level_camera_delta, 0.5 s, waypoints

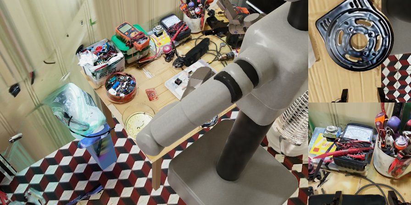R 268 1080 1149, -60 58 55, 67 -1 74, 70. L 178 1178 707, 0 100 0, 56 0 -83, 46. Camera 1239, 0 83 56, 100 -1 0

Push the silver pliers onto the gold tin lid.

L370512477500446500490
